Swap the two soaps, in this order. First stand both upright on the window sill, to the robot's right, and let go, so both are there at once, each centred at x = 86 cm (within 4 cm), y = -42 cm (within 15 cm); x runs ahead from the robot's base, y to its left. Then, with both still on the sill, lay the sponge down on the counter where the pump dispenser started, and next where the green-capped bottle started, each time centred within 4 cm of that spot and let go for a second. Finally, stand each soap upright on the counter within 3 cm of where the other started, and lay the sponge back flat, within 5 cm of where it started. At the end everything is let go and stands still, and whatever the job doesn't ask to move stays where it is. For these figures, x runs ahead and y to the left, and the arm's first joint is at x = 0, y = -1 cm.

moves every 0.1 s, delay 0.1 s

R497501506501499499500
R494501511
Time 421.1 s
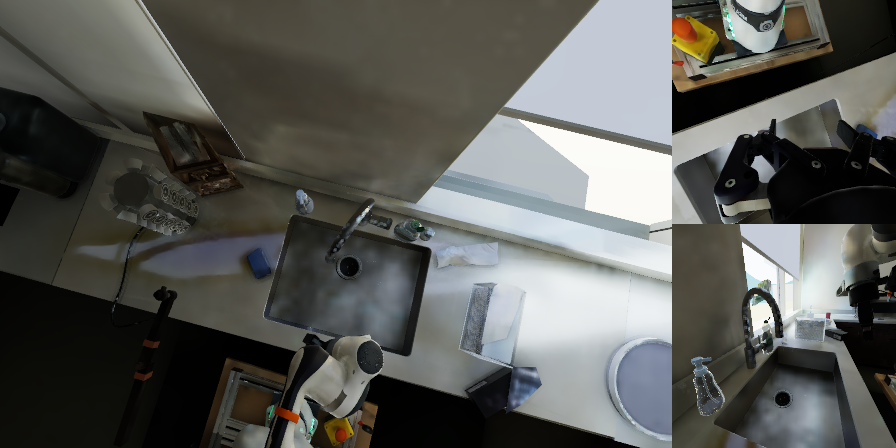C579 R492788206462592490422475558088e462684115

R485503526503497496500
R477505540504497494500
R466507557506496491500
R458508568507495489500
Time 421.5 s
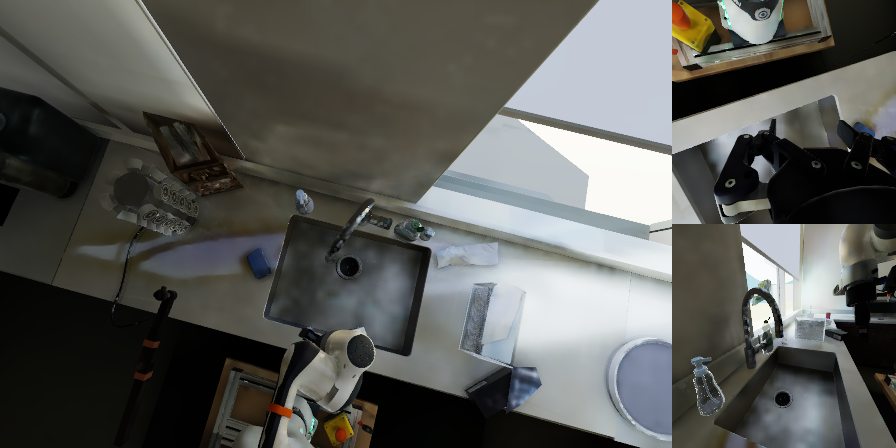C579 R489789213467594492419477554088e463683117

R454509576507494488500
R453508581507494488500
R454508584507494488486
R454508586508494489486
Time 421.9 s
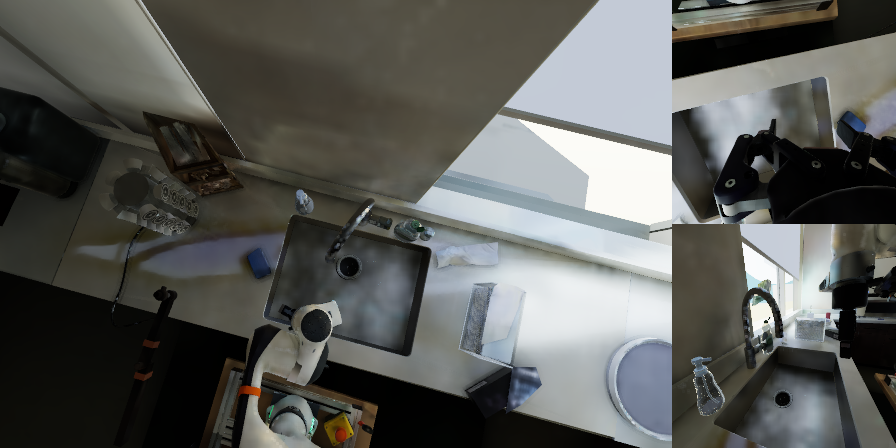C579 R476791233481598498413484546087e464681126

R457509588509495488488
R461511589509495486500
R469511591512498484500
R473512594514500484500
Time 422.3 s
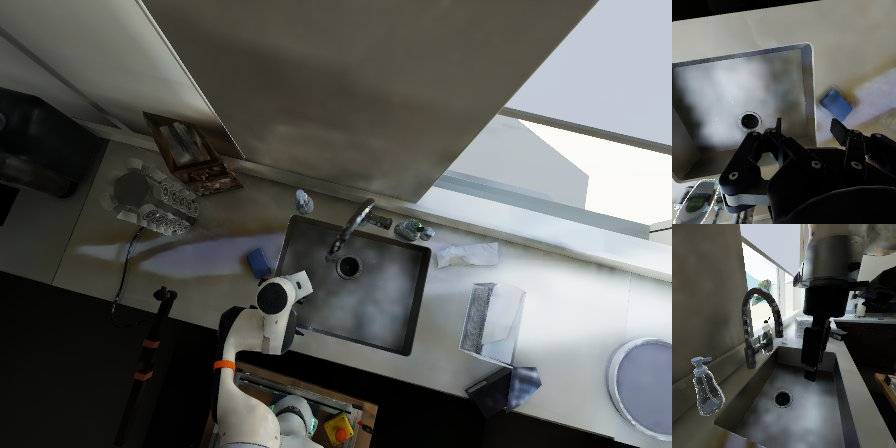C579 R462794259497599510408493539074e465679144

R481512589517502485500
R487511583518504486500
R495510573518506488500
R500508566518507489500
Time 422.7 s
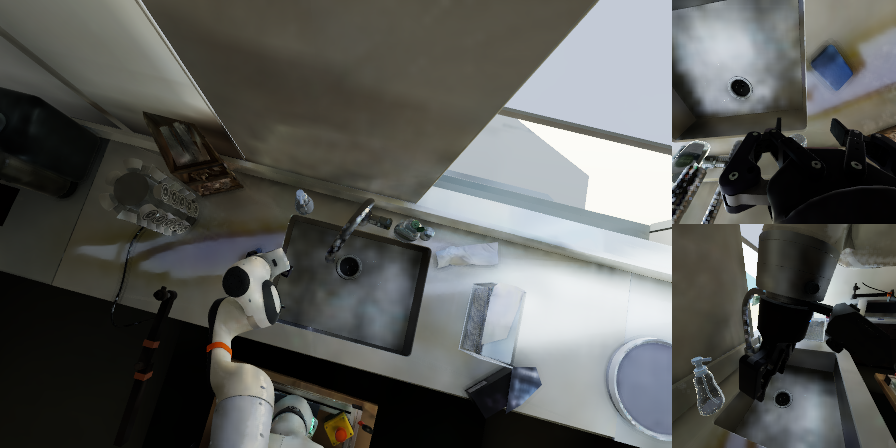C579 R457797280512596525408501540074e466680159

R505506560518508490500
R507504556518508490500
R509503554519509491500
R509503553520509491500
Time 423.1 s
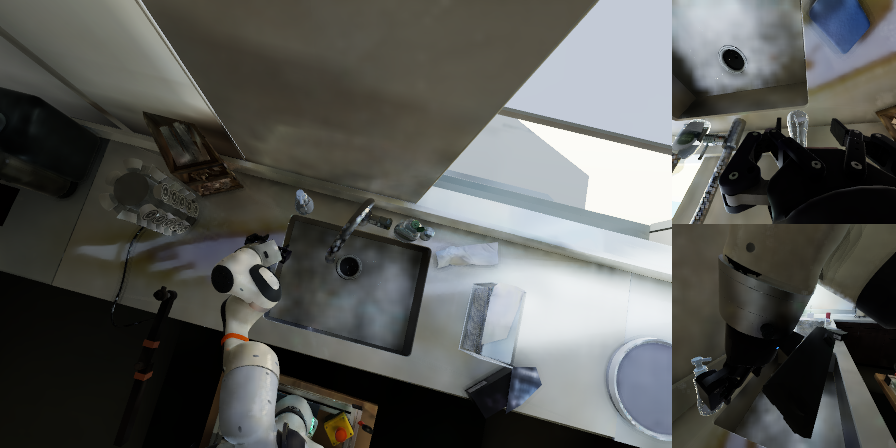C579 R459799296527587542412504547074e468684172

R510503554521509490500
R511504555521510490500
R511504552520510490500
R510503550519509490500
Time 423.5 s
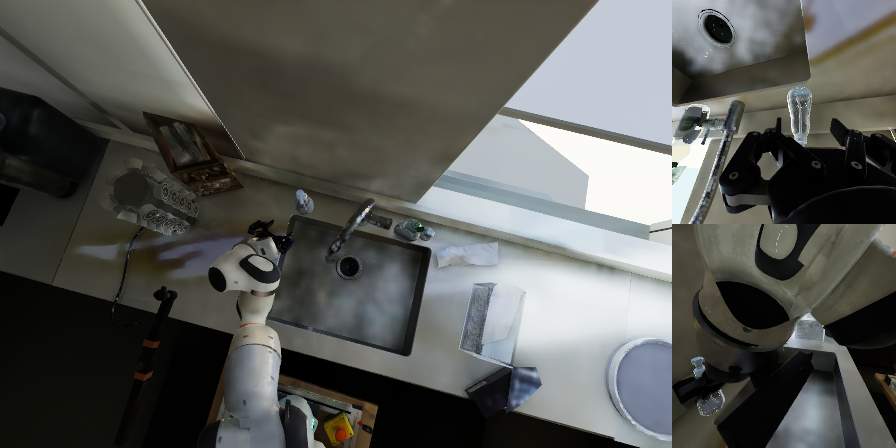C579 R462801308539574555417502556074e467688181

R507501541515507492500
R506499534512505494500
R504497524508503496500
R504495517505502497500
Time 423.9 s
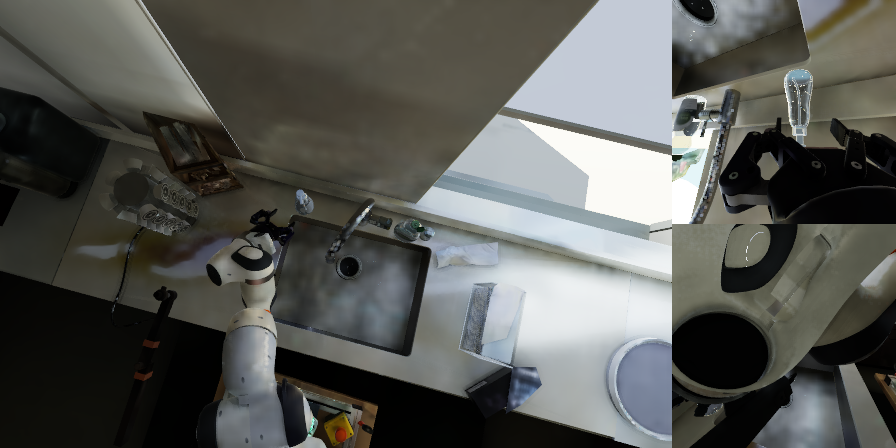C579 R463803317546565561420500560074e466692188

R503495512504501497500
R503494509503501498500
R502495508502501498500
R502496507502500498500
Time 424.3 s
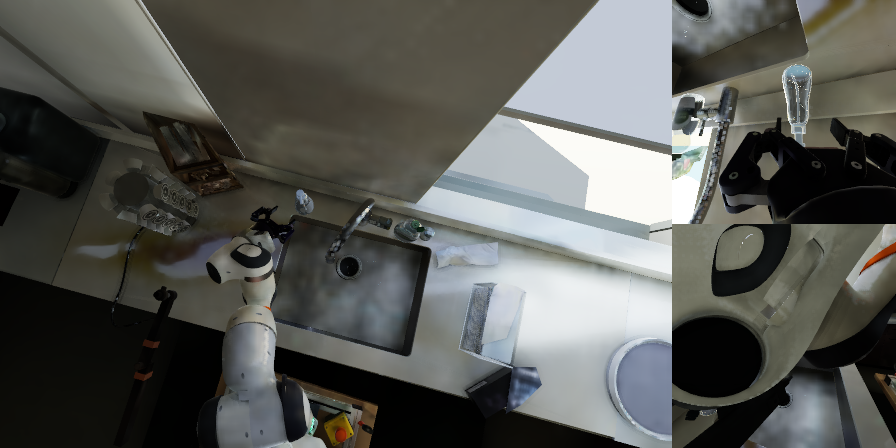C579 R464802318547563561421500561074e465693189

R502497506
R501499504
R501500502
hold
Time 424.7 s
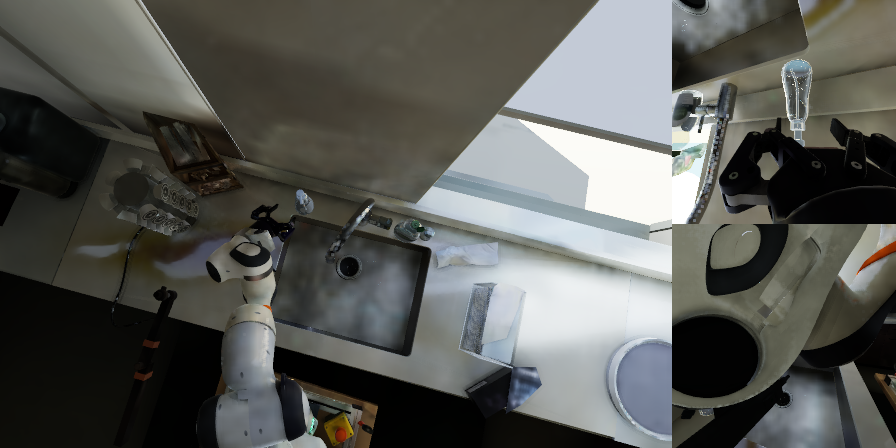C579 R464801320548562562421500561074e465693190

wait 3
R503504504
R507508508
R515518518
R522527528
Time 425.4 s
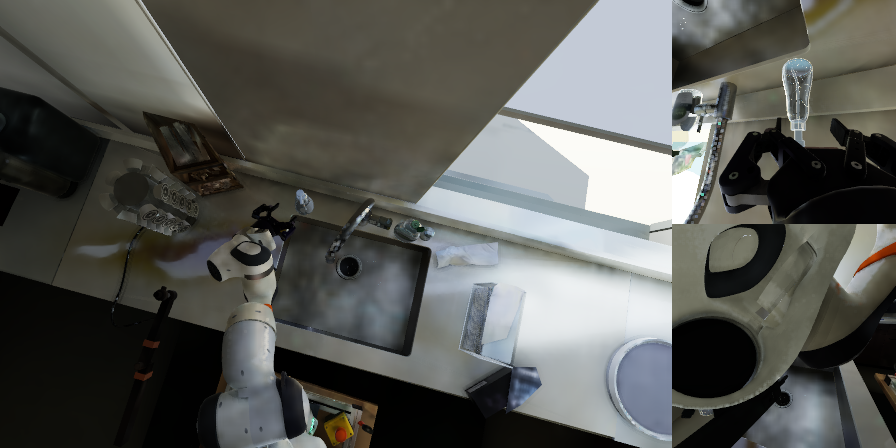C579 R466802321549561562421501561074e465695192

R526534534
R526537538
R522534535
R517529531500499503500
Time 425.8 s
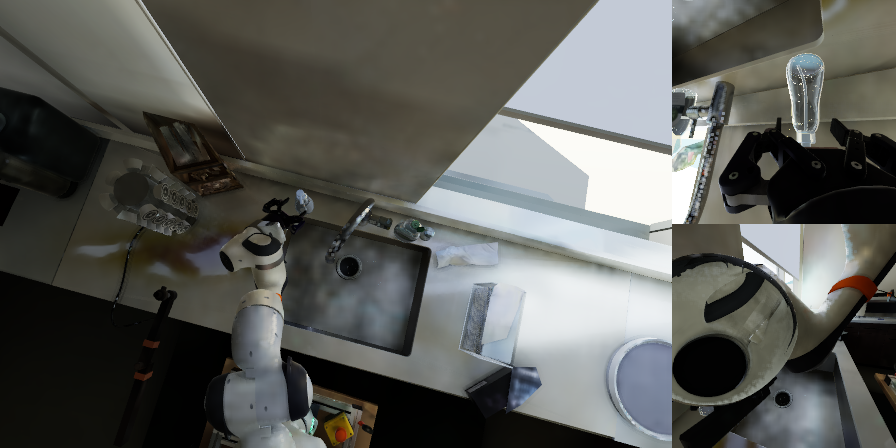C579 R475811329550560562422502562074e467701199

R511521524500499503500
R506515519500498503500
R502508513500498503500
R500504508500498503500
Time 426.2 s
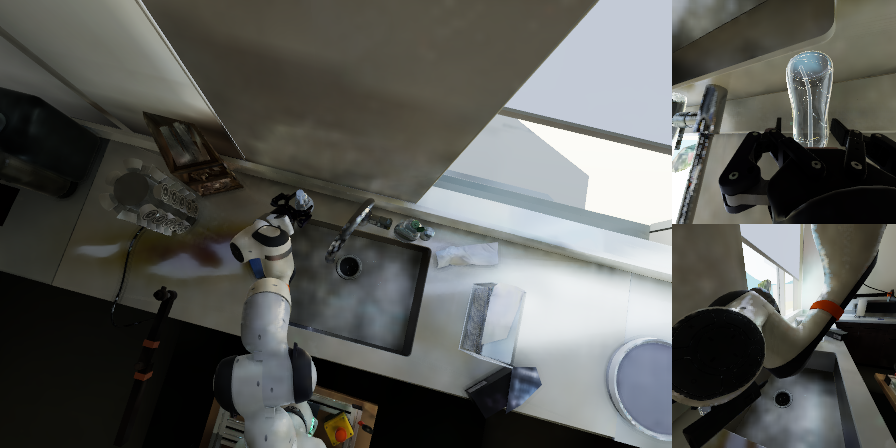C579 R478816334551560562422502562074e468707205

R499502505500498503500
R499501503499498503500
R499501502499498503460
R499502501499499503460
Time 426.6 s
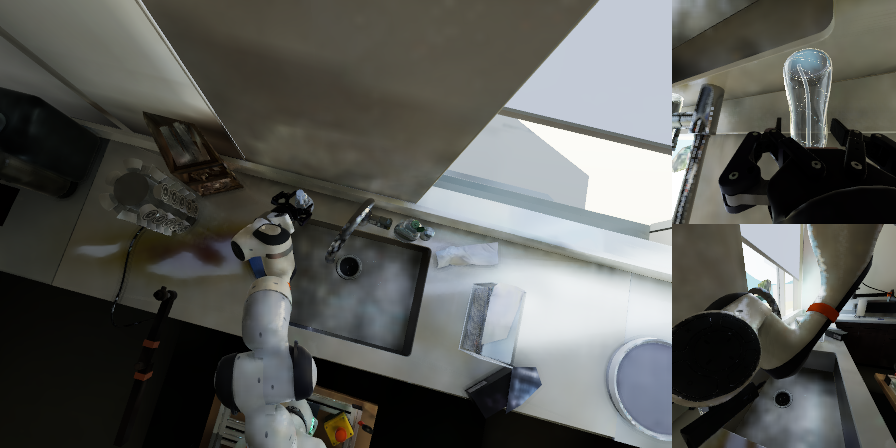C579 R478816336550560562422501562072e468708206

R500502501499499502460
R500502500499499502460
R499501500499499501460
R499501499499499500460
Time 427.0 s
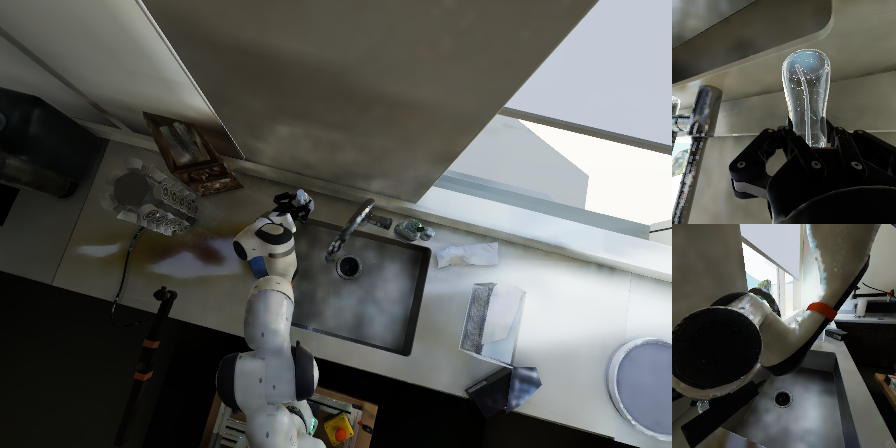C579 R478816336548561562421500561046e469708206

R498496499499500500460
R498491499499500500460
R499480499
R500470499
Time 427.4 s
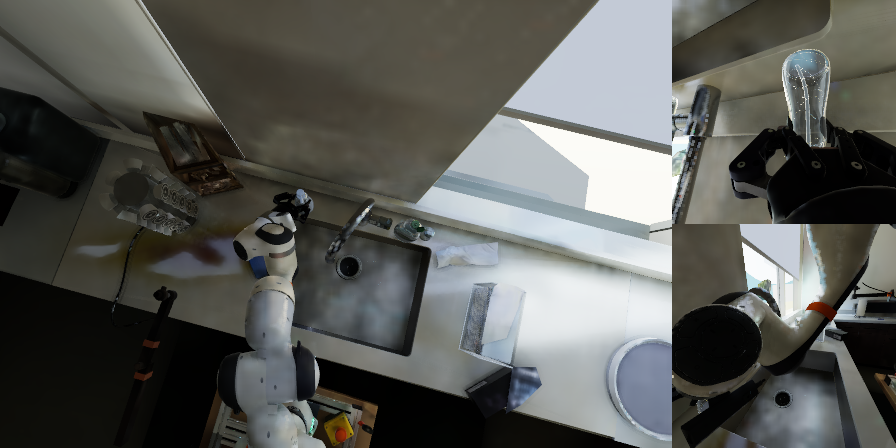C579 R477816336548562563420500560046e469707205

R501468497
R502468495
R502476493
R502484491
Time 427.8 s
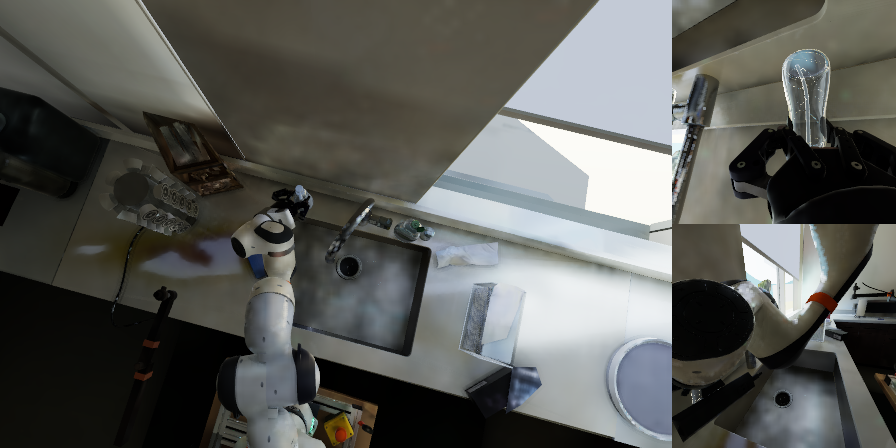C579 R477810338547561563420500560046e470706204

R501491490
R501493490
R501494490
R501494490
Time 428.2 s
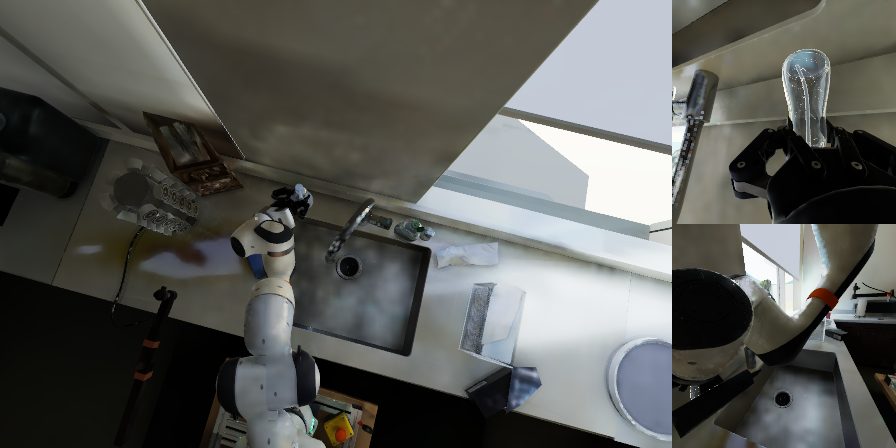C579 R477808338547561563420500560046e470705203

R501493490
R501494491
R501495493
R501498496
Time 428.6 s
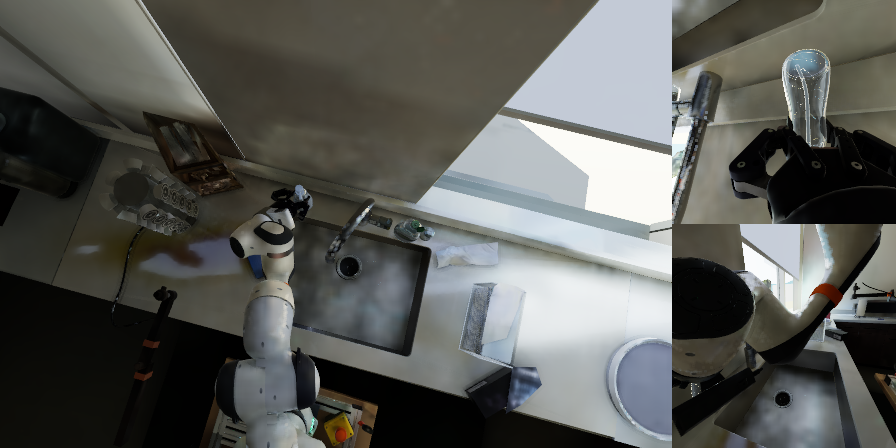C579 R477807336547562562421500561046e470704202

R501500498
hold
R501501502
R501501502
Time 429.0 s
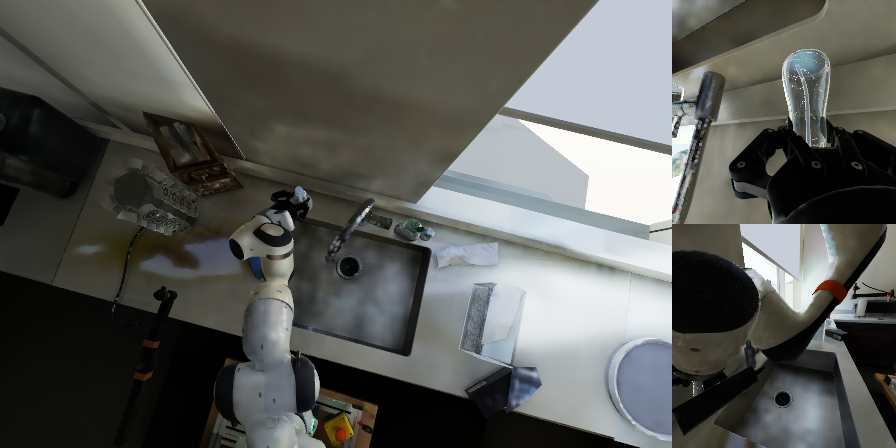C579 R477807335548562562421500561046e470703201

R501501502
R501501502
R501501503
R500501503
R500501503
R500501503
R500501503
R500494502
R500486502
R500467501
R500449499
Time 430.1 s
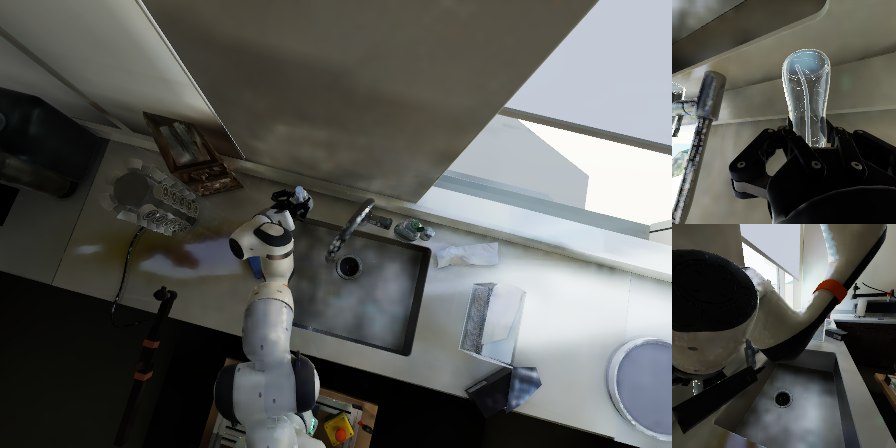C579 R478805336548562562421500562046e470702200

R501426495501498499490
R501410492
R502402488500497500490
R502402483
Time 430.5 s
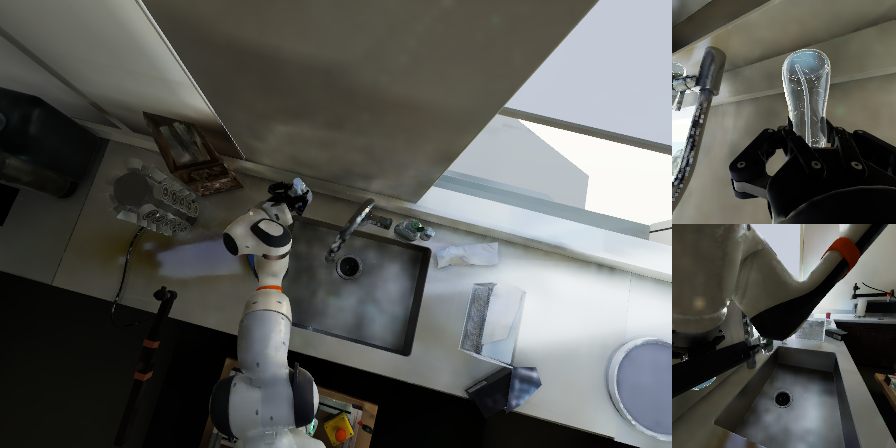C579 R478786338548562563421499561046e469697194

R505405480
R506408479
R512411478
R517413479
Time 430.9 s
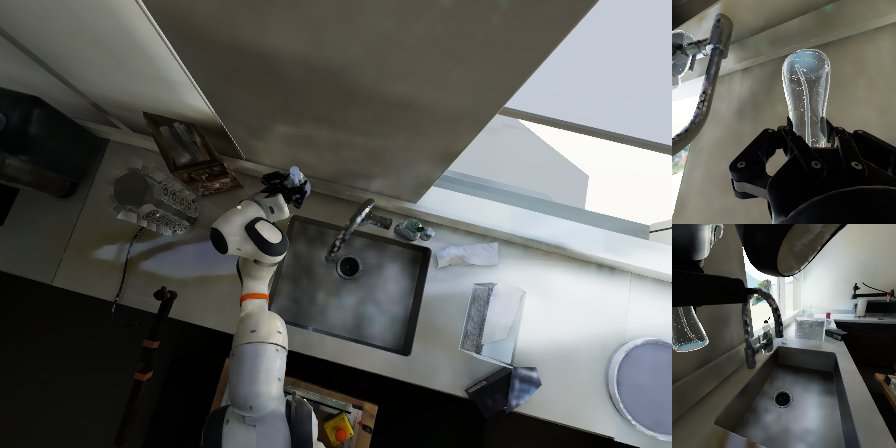C579 R479754335546562563420498560046e470688181

R529415480
R539418481
R553428481499501499490
R564436480499502499490
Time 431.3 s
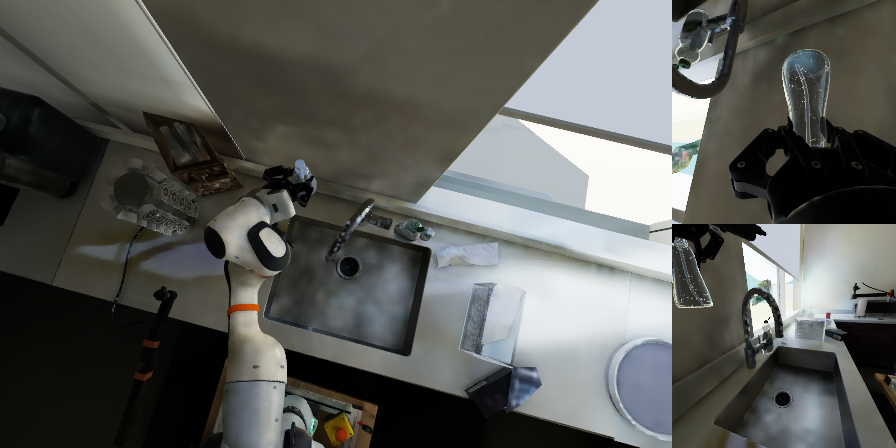C579 R487732330546562563420499560046e470684172

R574451480499503499490
R581461479499504499490
R585475479499505499490
R586483480500504499490
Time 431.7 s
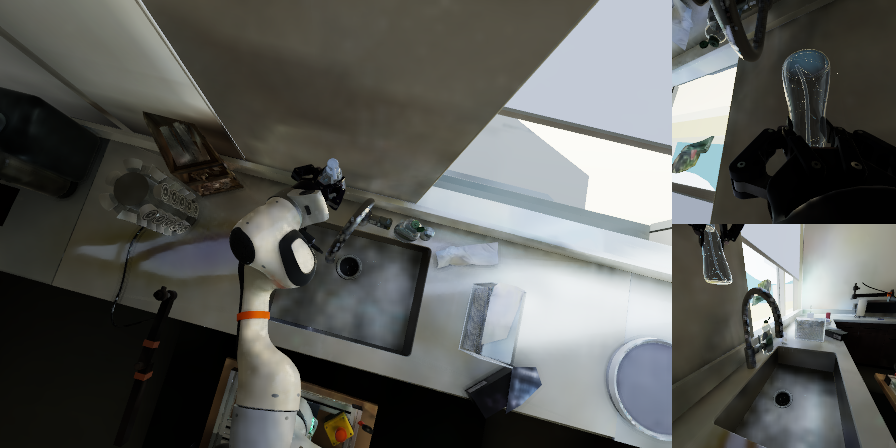C579 R513716323550563560423500564046e473682166

R586491483501504499490
R587496485501503499490
R587504488501503499490
R587510491501502499490
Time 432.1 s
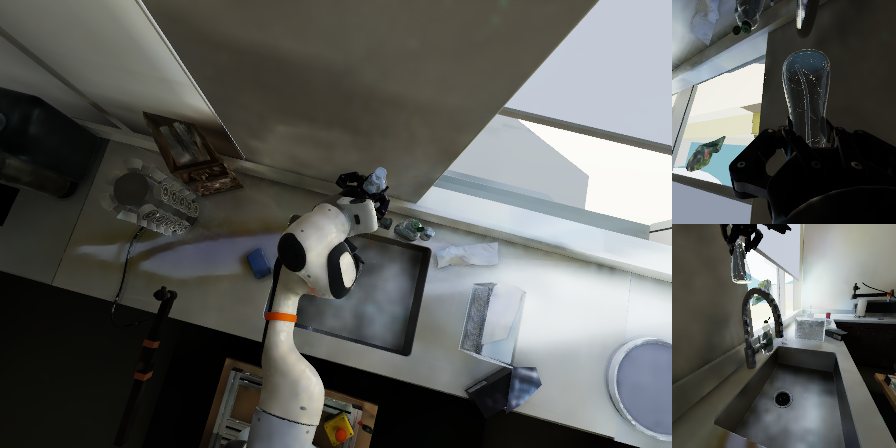C579 R540714316553563556427500569046e477682166

R587519496501501499490
R587523500502501499490
R587529505
R586532508
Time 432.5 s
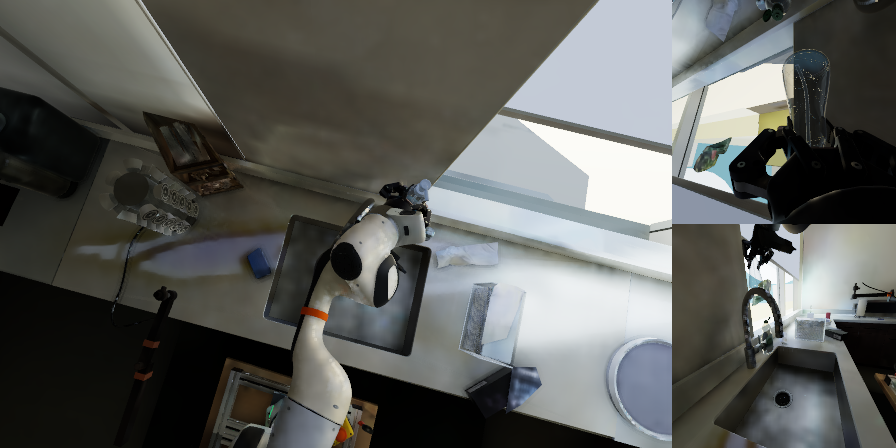C579 R562720311555564555429500570046e482684168

R584537512
R583541515
R581545518
R580549521502498498490
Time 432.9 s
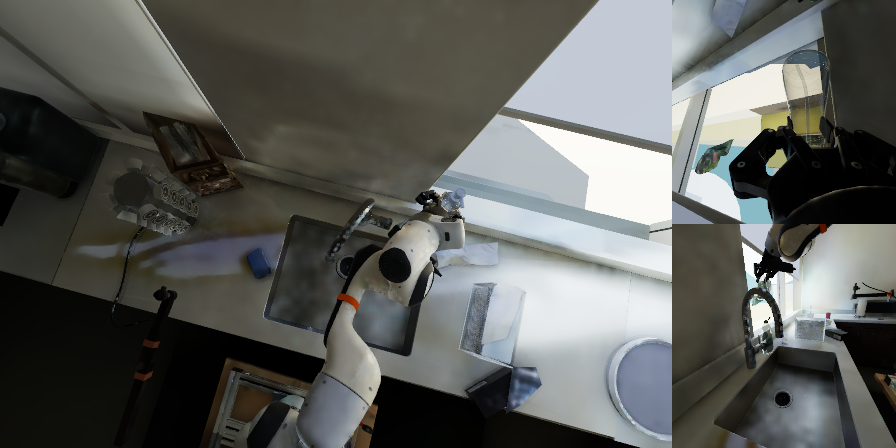C579 R586733310554564554429500571046e491689177

R578552523502497498490
R576554525503497498490
R576555525503497498490
R577555525504497498490
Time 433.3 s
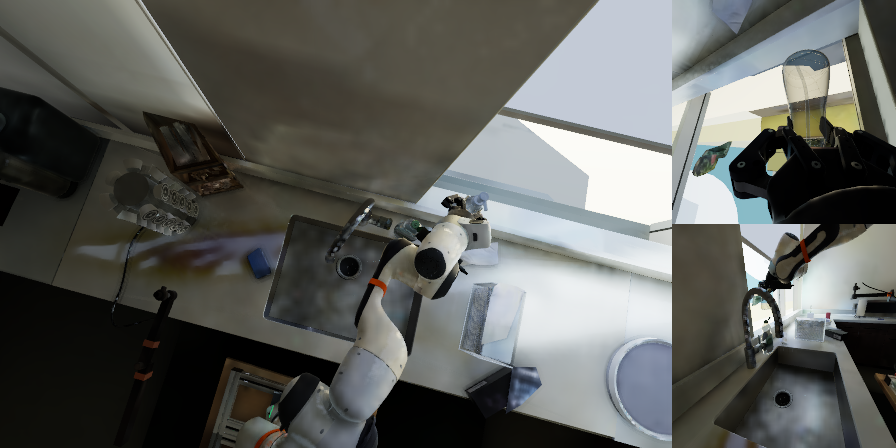C579 R609753313554565554428501570046e505703187

R575553525504497498490
R574551524505497498490
R565548522505497498490
R557546520505498498490
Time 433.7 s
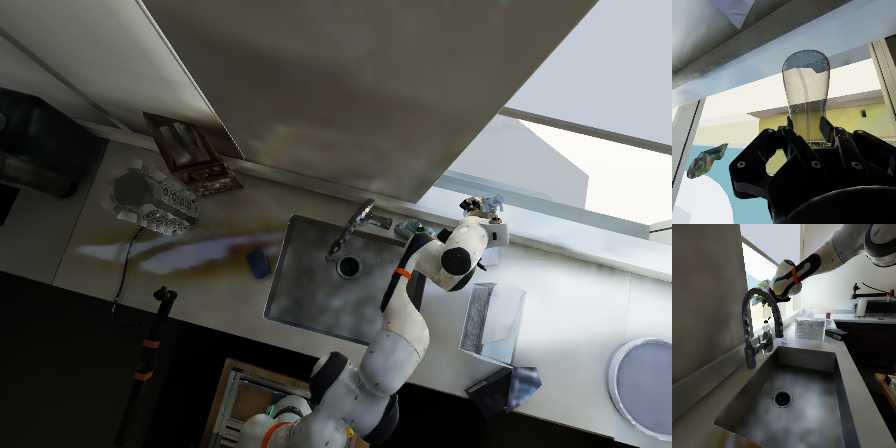C579 R625769316552565555427501568046e517719193

R543542516504499498490
R533538512504499498490
R522530509503500499490
R516524506503500499490
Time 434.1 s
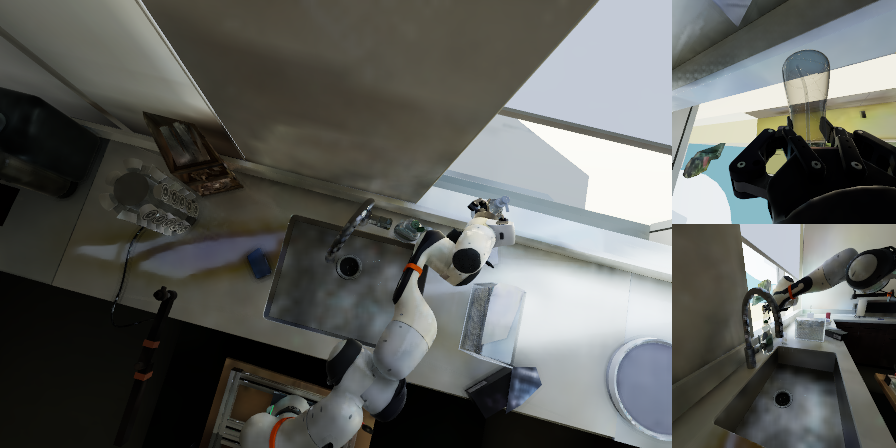C579 R635784320552564557425501567046e525738198

R513515504503500499490
R510509502
R509505501
R508504501
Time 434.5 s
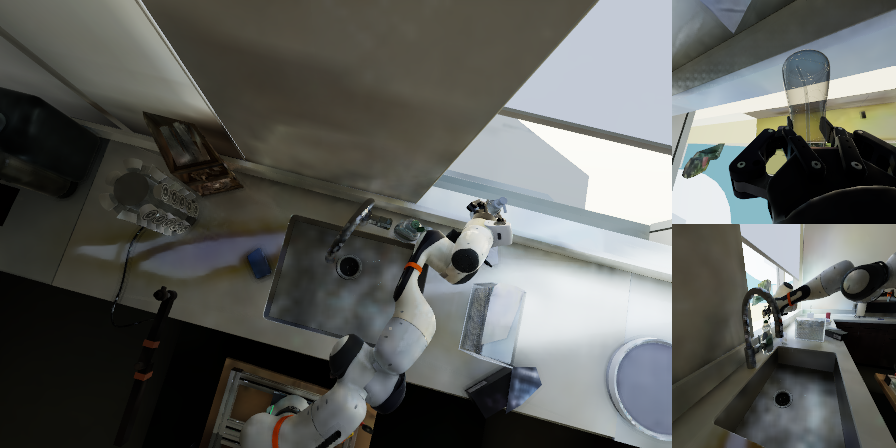C579 R637791321552563558425501566046e526746199

R507503500
R506503500
R506503499
R506503499
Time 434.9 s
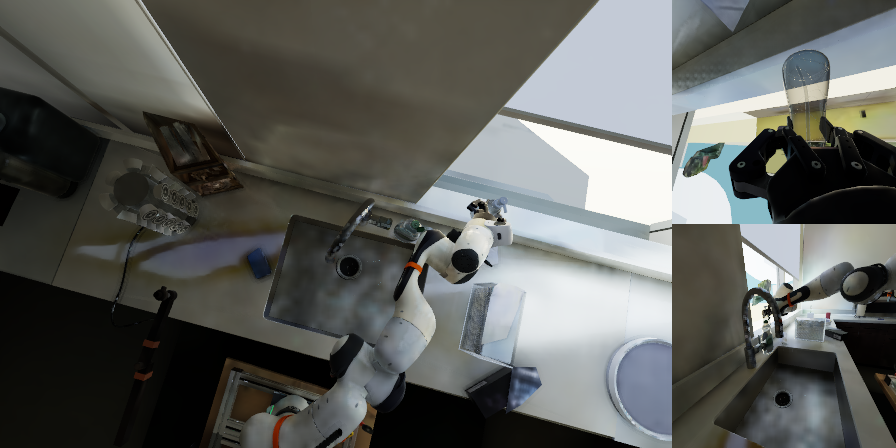C579 R638791321552563558425501566046e526747199

R506503499
R506503499
R506503499502500500525
R505503499501500500525
R503503499500500500525
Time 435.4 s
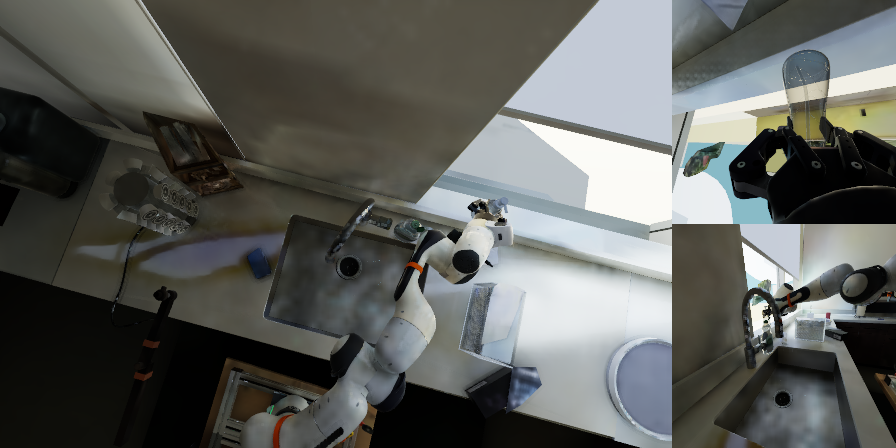C579 R638791321552562559425500566049e527749199

R501501500500500500518
R500497501500500500509
R499494501
R499495501
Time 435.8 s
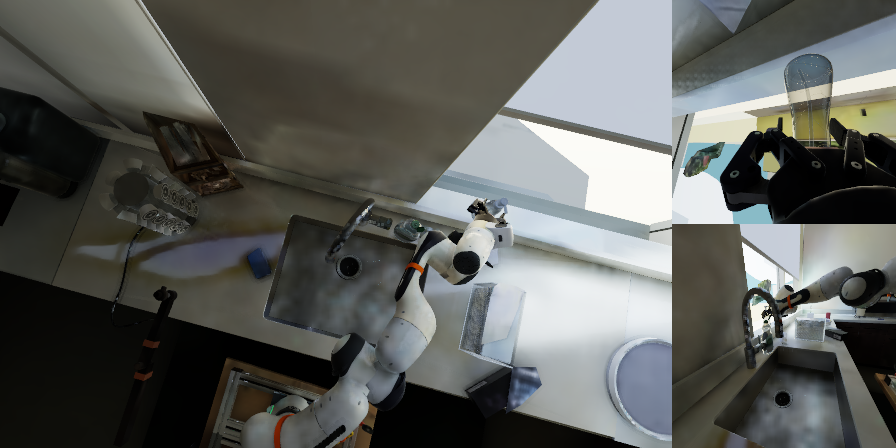C579 R639793321552562559425500566071e527751199

R498497500
R498500499
R498501499
R498501499
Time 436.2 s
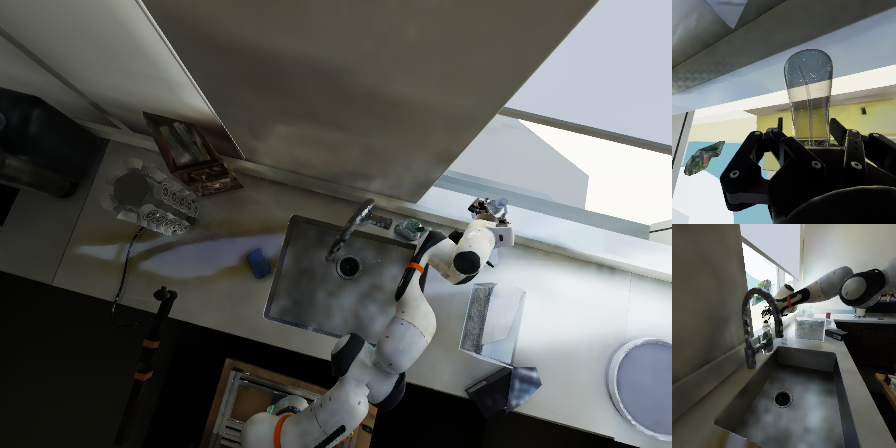C579 R639792321552562559425500566071e527751199

R498501499
R498501499
R498500499
hold
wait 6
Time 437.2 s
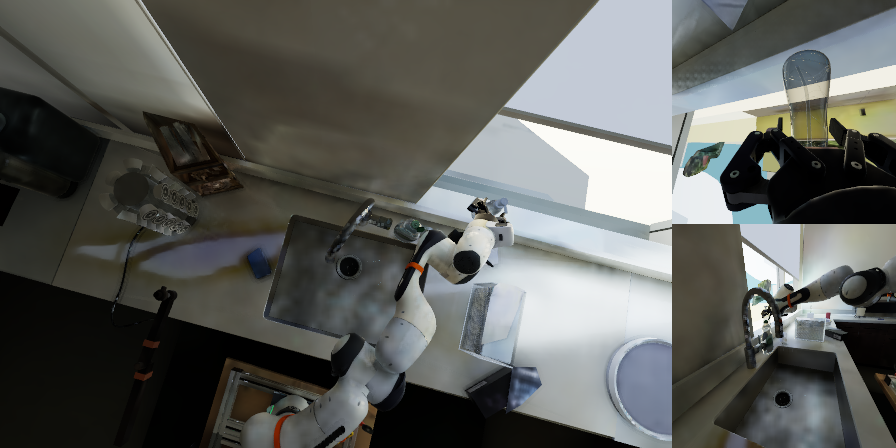C579 R639791321552562559425500566071e527750199

hold
hold
hold
hold
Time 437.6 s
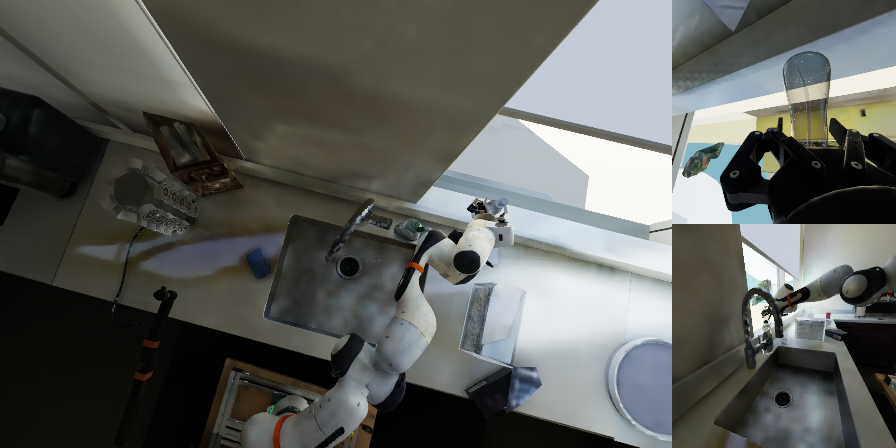C579 R639792321552562559425500566071e527749199

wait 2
R497496497
R494493493
R488486487
R483481480
R476477473
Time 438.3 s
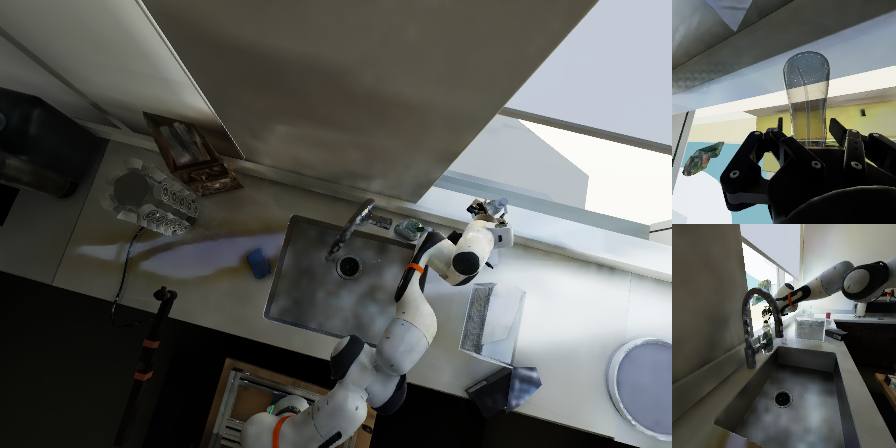C579 R637789319552562559425500566071e526741197

R470474466
R461475460
R453476456
R444481452499499501512
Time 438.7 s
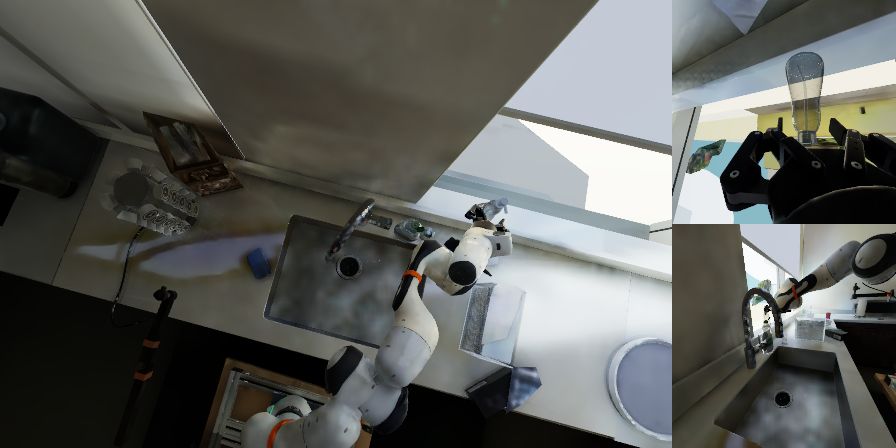C579 R631781311553561559425500567071e522723192

R437485450499499501512
R430489448499498501510
R425490446
R417492448499496501500
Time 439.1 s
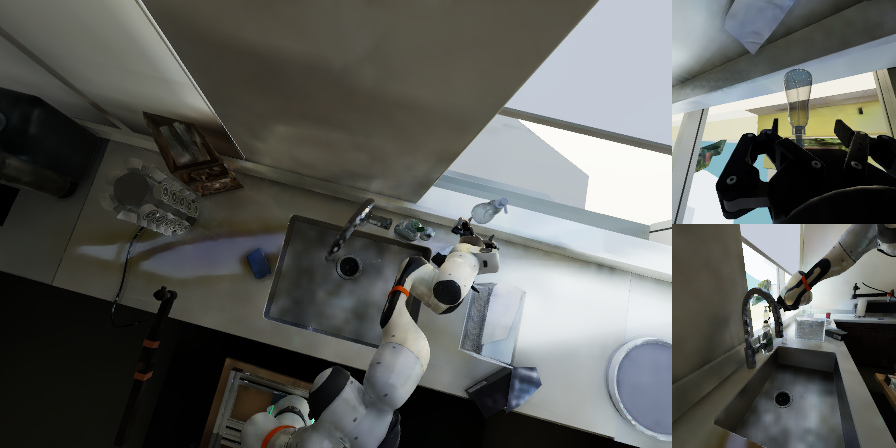C579 R619778300553562559425500566083e514707184

R410492452500495501500
R402497463500493500500
R398500475500491500500
R401505492501489500500
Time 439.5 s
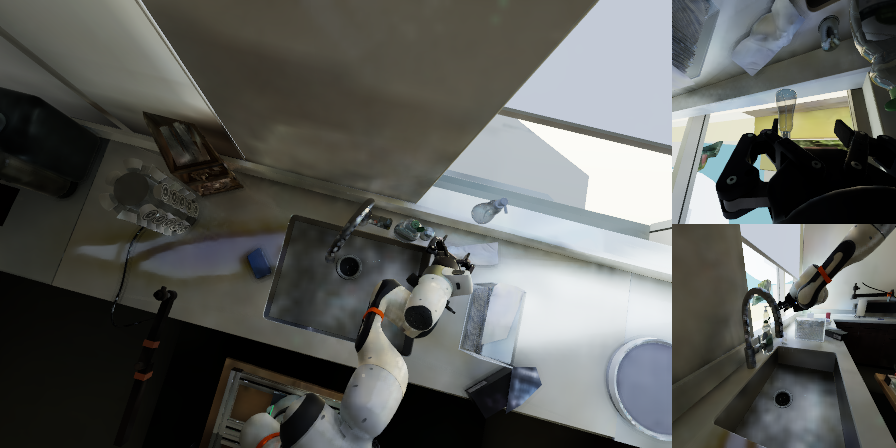C579 R597777286550563560423500564083e501693175

R408508505502488500500
R425508512502489499500
R440507517502490498500
R458502518502492498500
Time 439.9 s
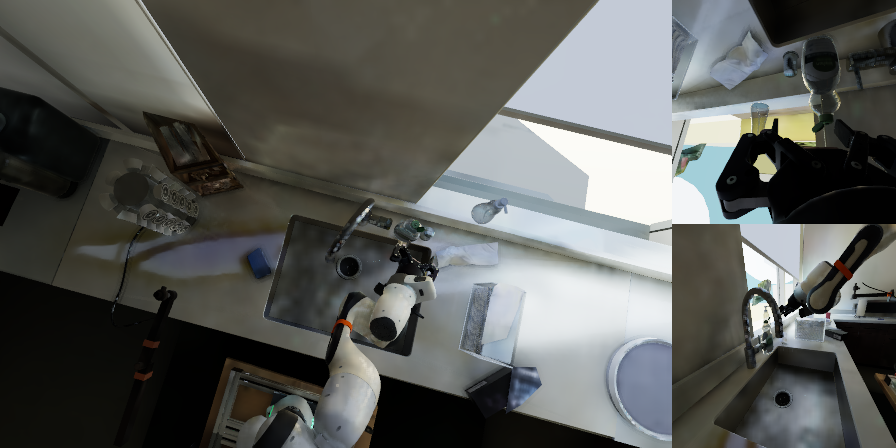C579 R569783285542564565417499555083e491687171

R471499518502493497500
R485494515502495497500
R493492513502497497500
R496490513502497497500
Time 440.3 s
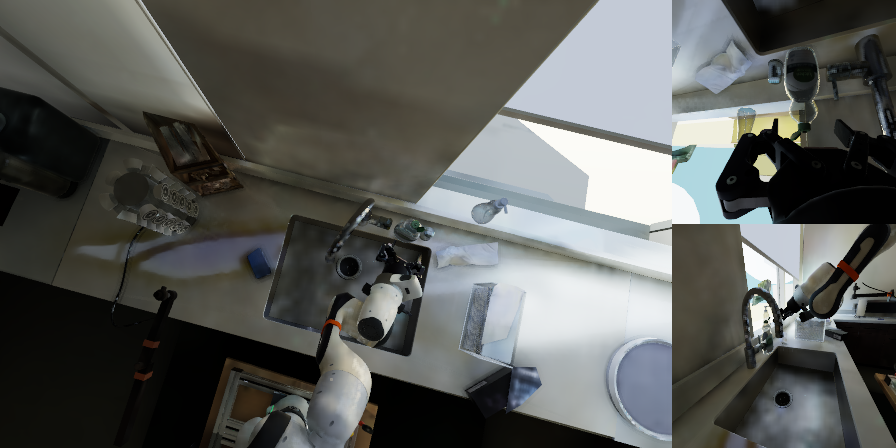C579 R563785286540564566415499552083e489686171

R496490513502497497500
R496490514502497497500
R496490514502497497500
R496491513502497498500
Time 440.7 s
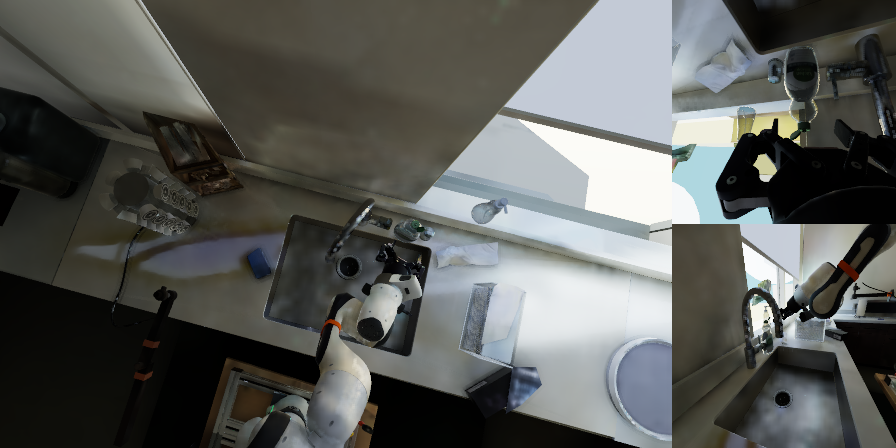C579 R562784286540563567414499552083e489686171

R498494511
R501496508
R502498505
R503501503
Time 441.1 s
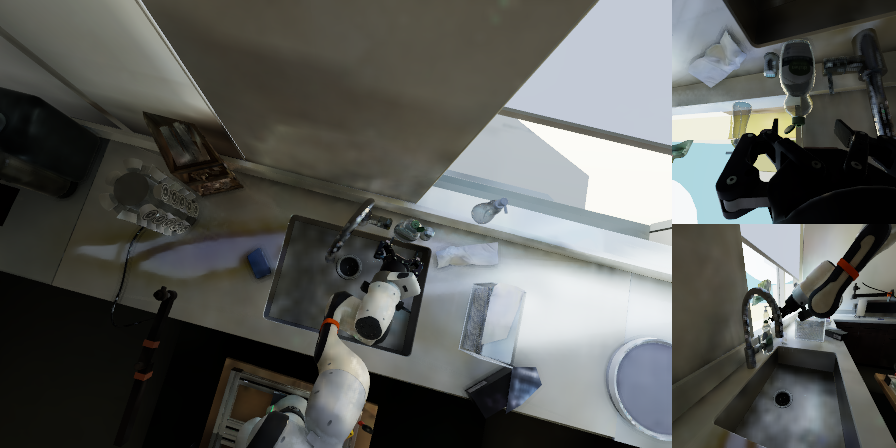C579 R561782289539562568414499550083e489686171

R503503501
R503504501
R502504501
R501504501
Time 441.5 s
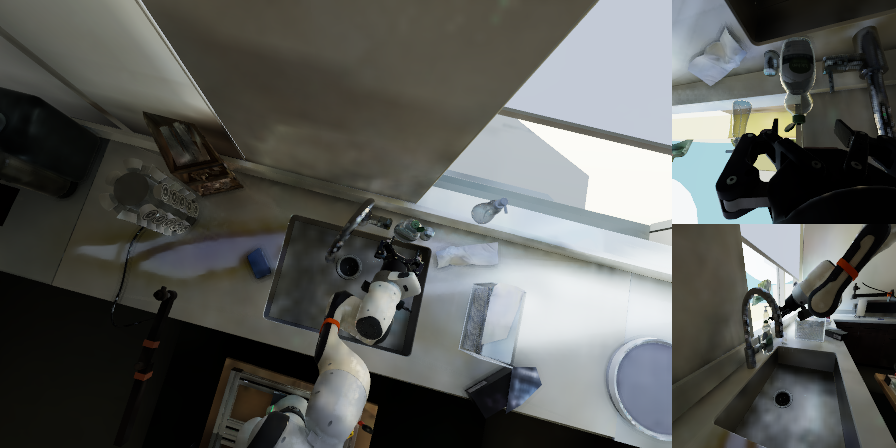C579 R562781289539561568414500550083e489686171

R500503502
R500501502
hold
hold
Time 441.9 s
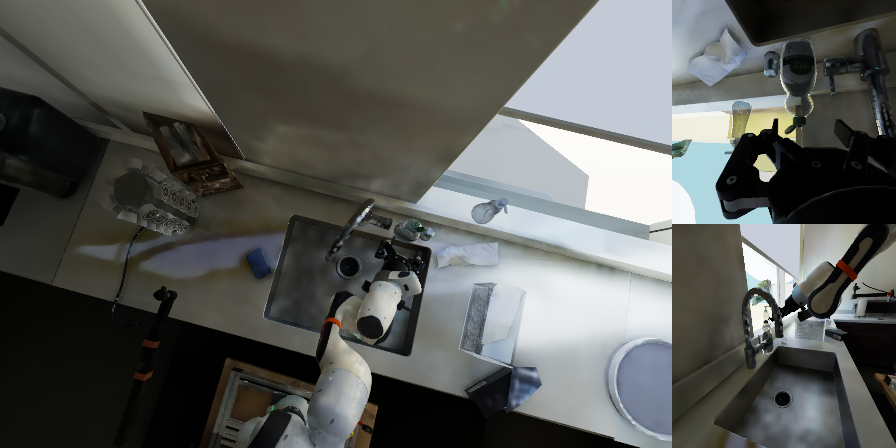C579 R562782289539562568413500550083e490687172

hold
hold
hold
hold
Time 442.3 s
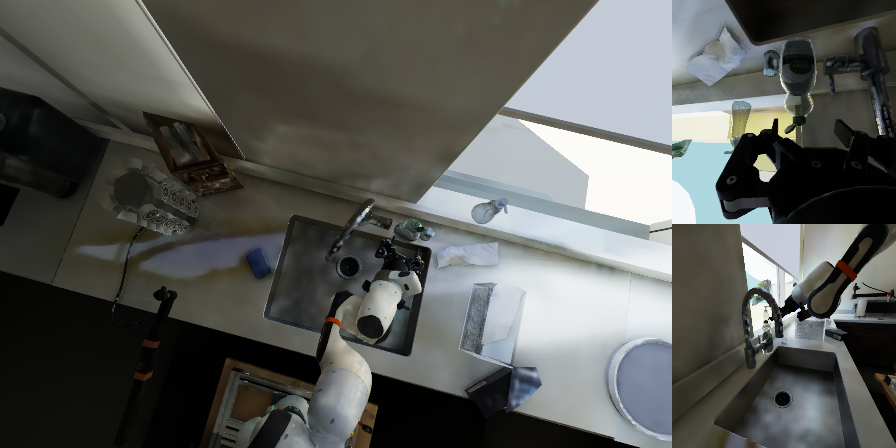C579 R562782289539562568413500550083e490687172

R502504504
R505508509
R512519521
R518528532
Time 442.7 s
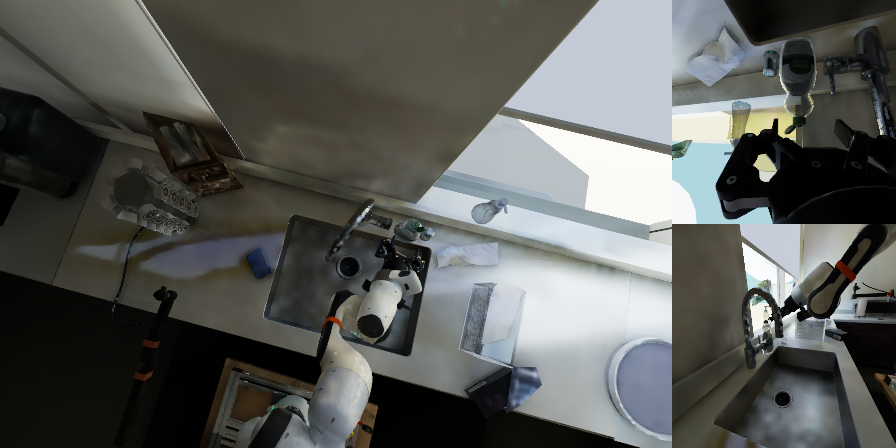C579 R563783290539562568413499550083e492689174

R522534539
R524537544
R521533541
R519527537
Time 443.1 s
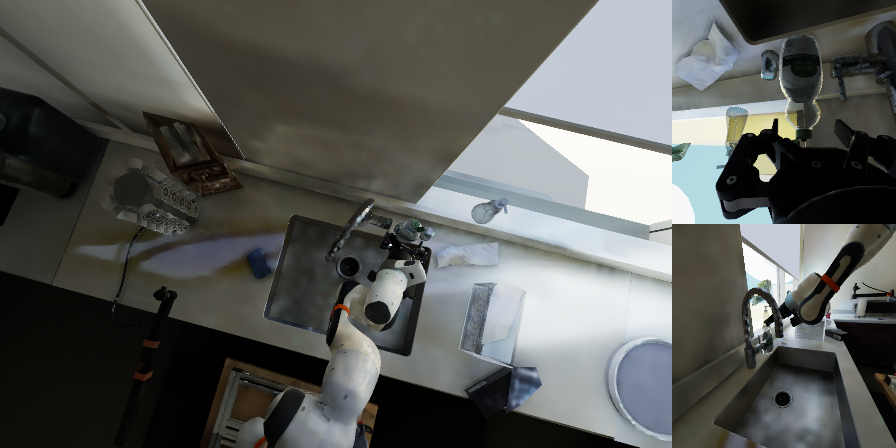C579 R568792298538563568413499550083e497694181

R515518529
R511512523
R507505515
R504501510
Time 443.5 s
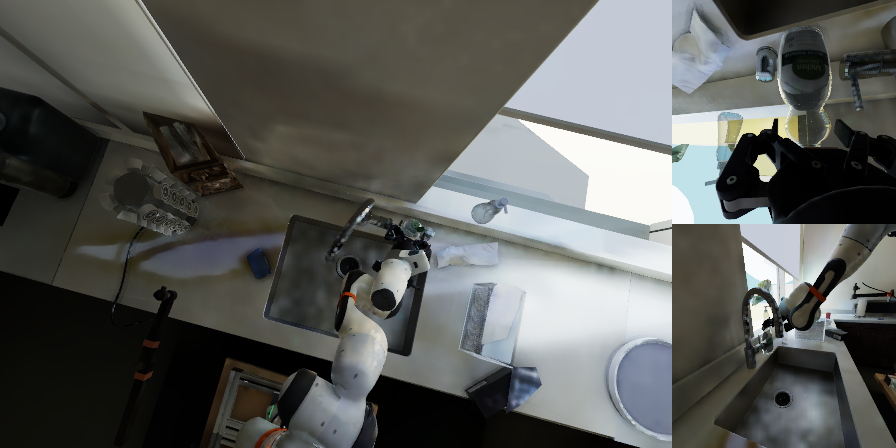C579 R572798305538563568413499549083e501701188

R502499506
R501499504
R500499503500501498460
R500500502500501498460
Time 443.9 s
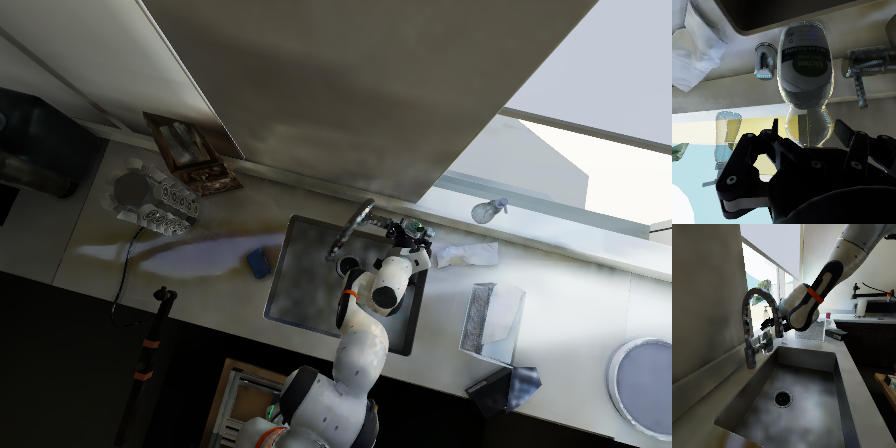C579 R573798307538562568413499550080e502702189

R499500502500501498460
R499500502500500499460
R501500501500500499460
R502501500500500499460
